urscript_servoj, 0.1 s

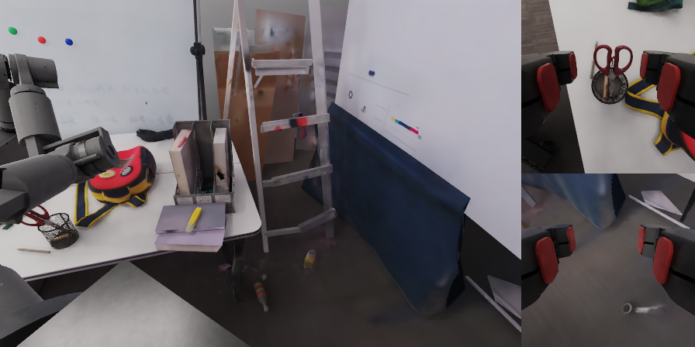R joints 108 -98 87 44 -35 -16 -148, 713 -413 -215, 76 -1 -65, -1 -100 0, 106. L joints -152 -49 56 -61 38 115 -53, 249 983 189, -18 33 -93, 85 53 3, 106. Torso joints 504. Base. Head 31 35. Camera 123 27 731, 70 42 -57, 51 -86 0
servoj([1.8872, -1.7125, 1.5176, 0.7759, -0.6061, -0.2723, -2.5836]) # right
rq_move(0) # right
servoj([-2.6596, -0.8493, 0.9804, -1.0702, 0.6684, 2.0070, -0.9195]) # left
rq_move(0) # left
set_torso([0.504])
set_base([0.000, 0.000, 0.0000])
set_head([0.5419, 0.6175])

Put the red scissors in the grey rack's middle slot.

servoj([-2.6620, -0.8437, 0.9818, -1.0676, 0.6686, 2.0022, -0.9251]) # left
set_base([0.000, 0.000, 0.0009])
set_head([0.5397, 0.6178])
